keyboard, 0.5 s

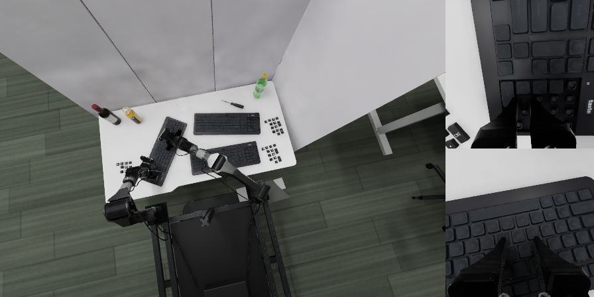R -336 1205 319, -52 79 32, 51 -1 86, 30. L -450 1203 99, -4 100 4, 94 5 -34, 14. Camera 1230, 0 98 21, 100 0 0

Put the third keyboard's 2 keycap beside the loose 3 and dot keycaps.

L> d1 r4 w1 i1 x5
